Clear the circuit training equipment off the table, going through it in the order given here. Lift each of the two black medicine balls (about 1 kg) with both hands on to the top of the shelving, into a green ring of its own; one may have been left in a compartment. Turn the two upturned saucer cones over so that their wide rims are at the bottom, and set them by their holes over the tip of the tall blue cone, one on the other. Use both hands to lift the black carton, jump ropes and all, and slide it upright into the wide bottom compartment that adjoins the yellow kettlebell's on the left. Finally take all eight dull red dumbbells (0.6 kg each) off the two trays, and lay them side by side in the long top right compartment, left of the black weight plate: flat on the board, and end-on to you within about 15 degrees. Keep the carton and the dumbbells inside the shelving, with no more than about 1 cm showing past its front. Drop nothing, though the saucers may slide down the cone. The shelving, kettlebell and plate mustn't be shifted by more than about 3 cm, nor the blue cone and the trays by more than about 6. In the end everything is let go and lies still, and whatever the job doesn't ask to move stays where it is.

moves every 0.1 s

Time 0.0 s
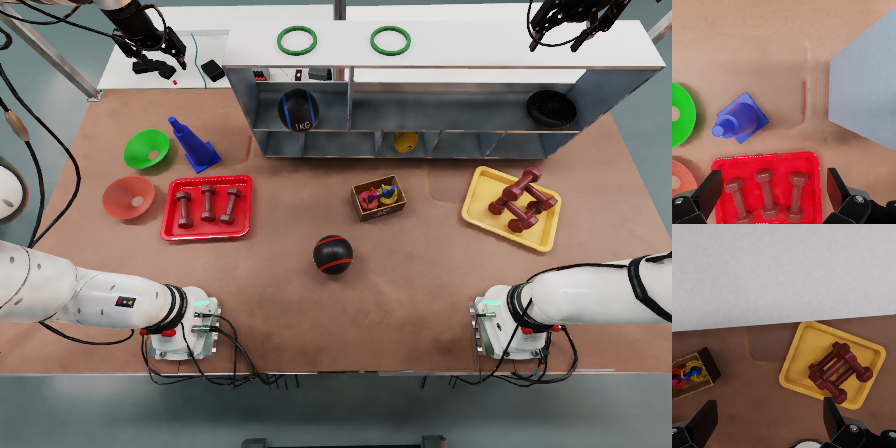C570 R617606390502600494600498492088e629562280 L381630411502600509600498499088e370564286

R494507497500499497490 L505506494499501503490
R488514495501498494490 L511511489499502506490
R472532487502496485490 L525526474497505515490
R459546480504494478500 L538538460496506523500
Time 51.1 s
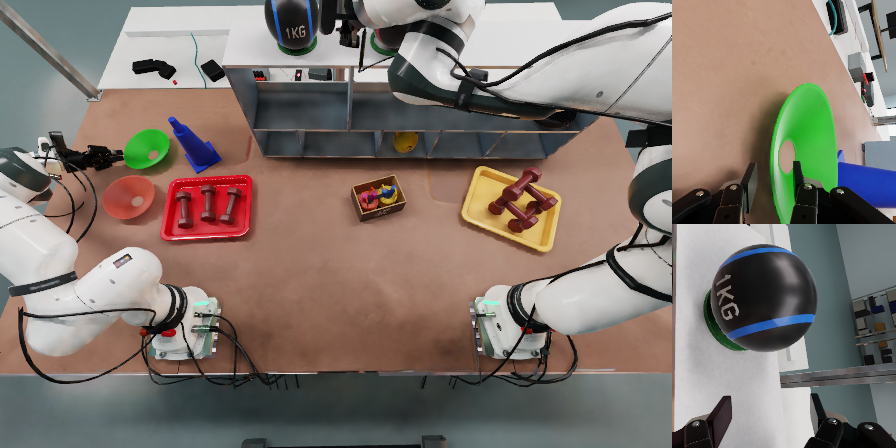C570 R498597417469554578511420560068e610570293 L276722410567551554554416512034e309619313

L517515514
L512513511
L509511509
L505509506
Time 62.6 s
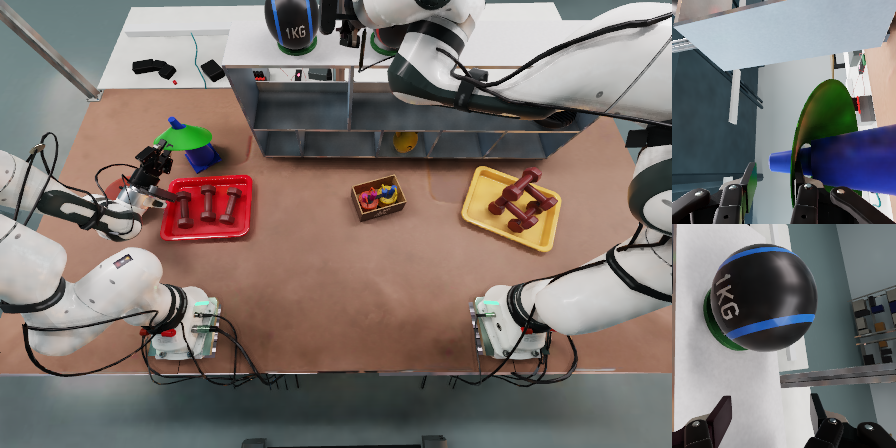C570 R498597417469554578511420559068e610570293 L349683394547480586499597523035e328583302

L501507499500503500500
L501507499
L500506499
L500503499
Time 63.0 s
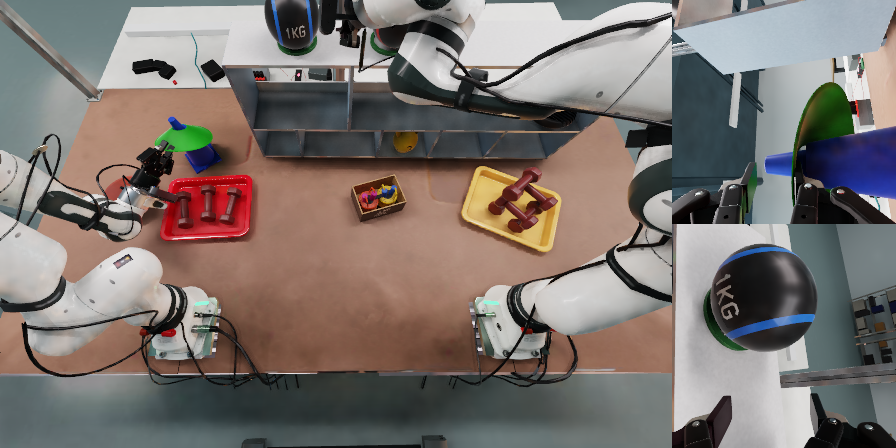C570 R498597417469554578511420559068e610570293 L349684394549480585500597523035e327585303

hold
hold
hold
hold
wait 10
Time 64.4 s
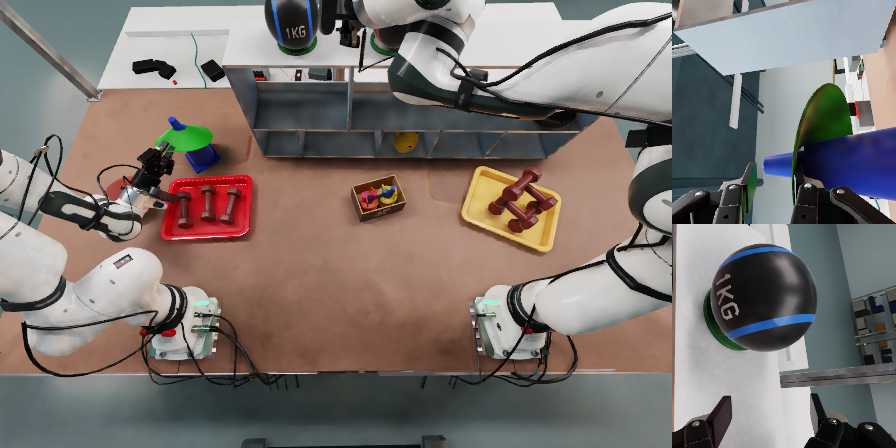C570 R498597417469554578511420559068e610570293 L350685394549480585500597523035e327586304

hold
L497500496
L495502491
L489506481
L484510471
L475514462498500500500
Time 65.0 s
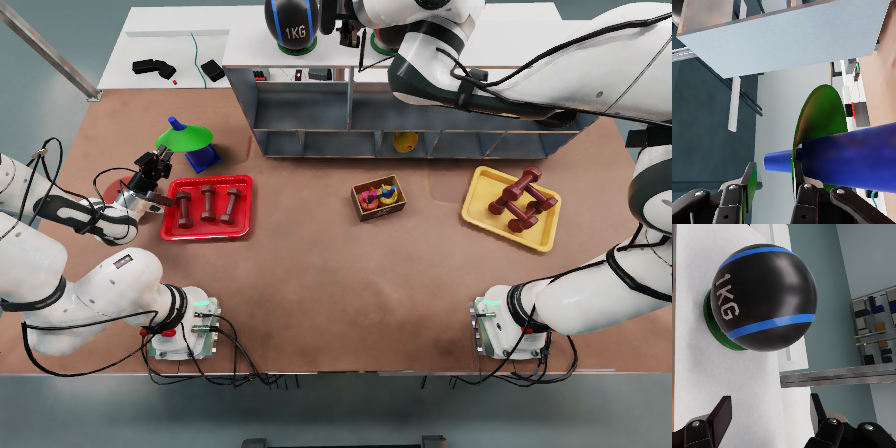C570 R498597417469554578511420559068e610570293 L347686389551481584499597523035e326585302

L468517456497499500500
L454519451491500500500
L444521448486501500500
L434522446480503500500
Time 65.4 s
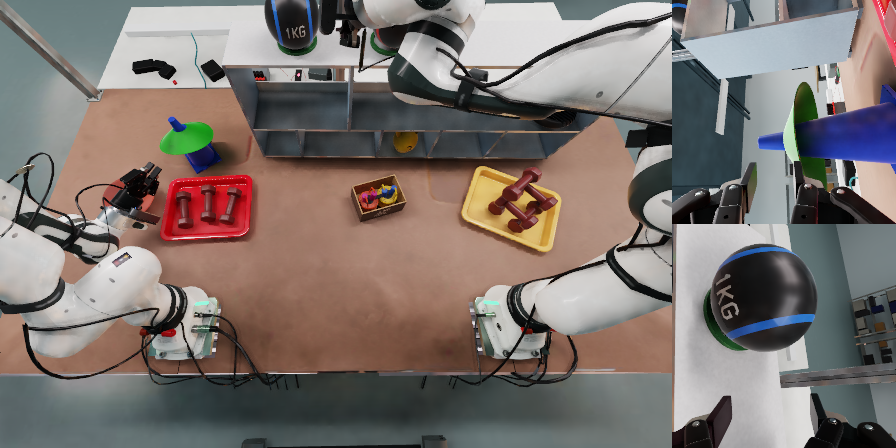C570 R498597417469554578511420559068e610570293 L335692374553490584496599514035e322585297

L428521447476504501500
L424520449473505502500
L424520450473505502500
L424521450473505502500
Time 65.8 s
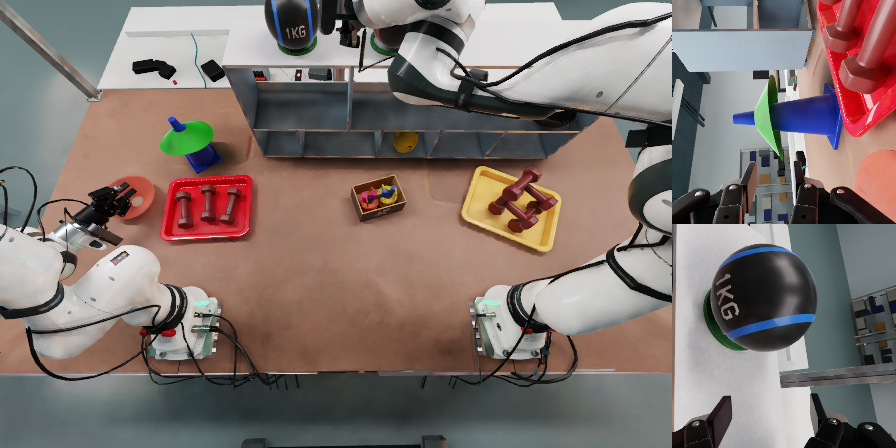C570 R498597417469554578511420559068e610570293 L313697357557513581492599490035e322581289

L425524449473505502500
L425527448472505502500
L424529447472505501500
L431533453474505501500
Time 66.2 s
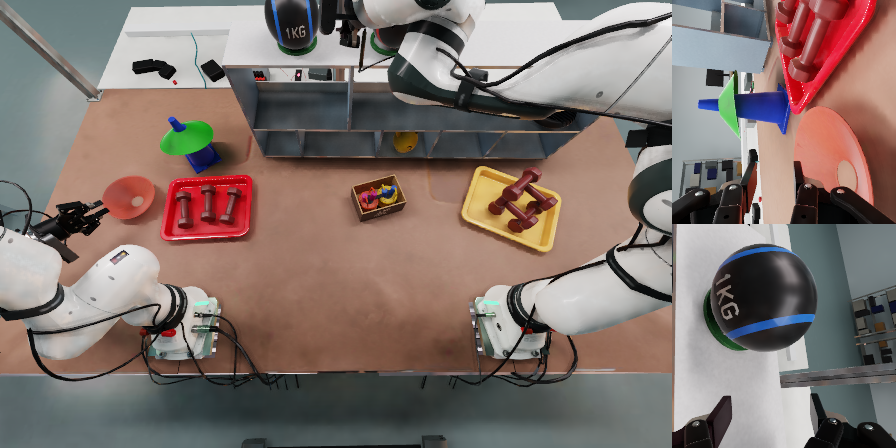C570 R498597417469554578511420559068e610570293 L292701341560536571486593465035e320580286

L438538459476504500500
L462548478483503499500
L483556495488502498500
L498553504492501497500
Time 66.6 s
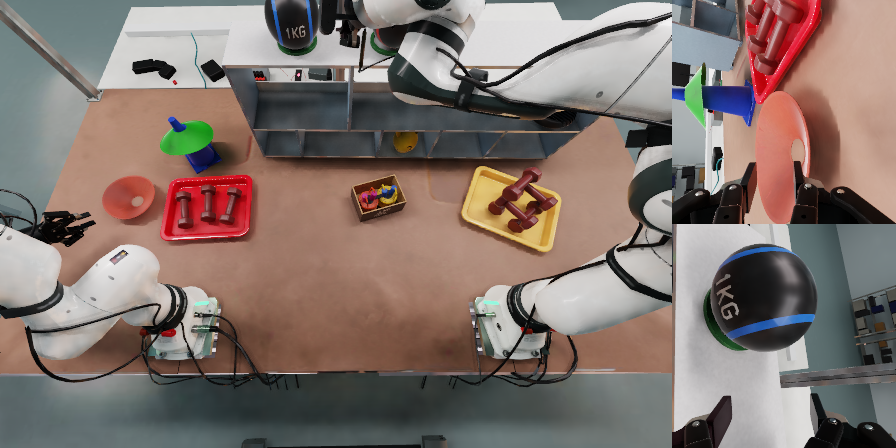C570 R498597417469554578511420559068e610570293 L281708334560548564483586452035e317584287

L505547508494501496500
L501533508496500497500
L496523507
L492517506
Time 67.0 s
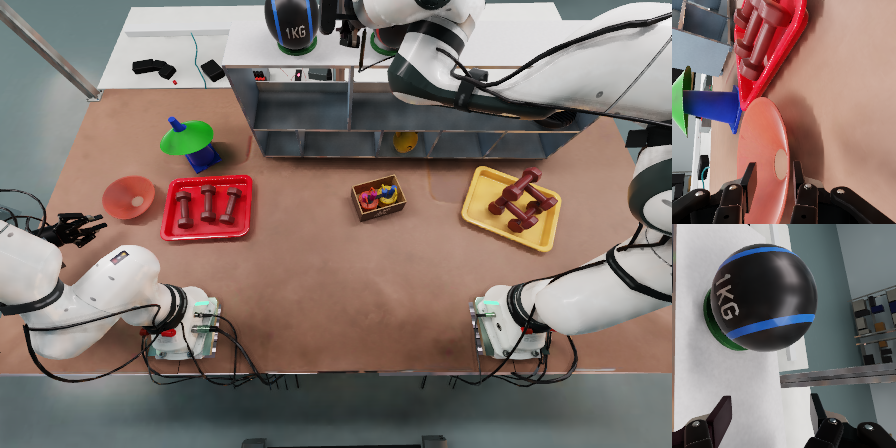C570 R498597417469554578511420559068e610570293 L284714335563549560483585449035e315587290

L491514505
L492515504
L494514504
L496511503
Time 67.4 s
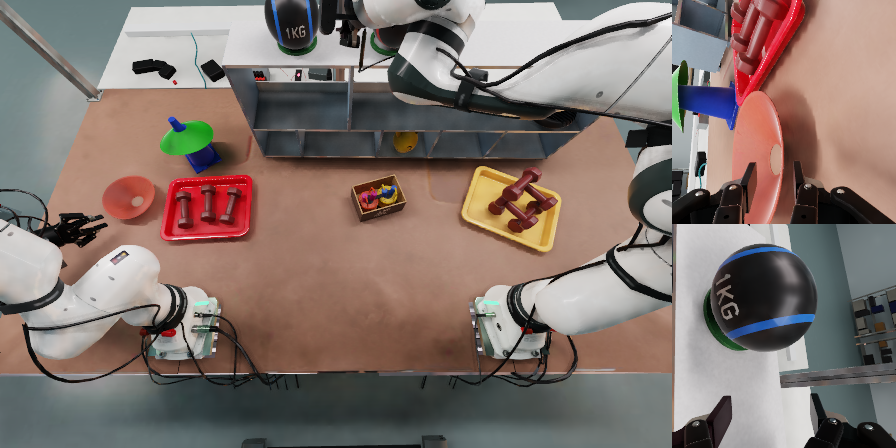C570 R498597417469554578511420559068e610570293 L283717336562549561483584448035e313589291

L497506502
L497501500
L498497499
L499495499
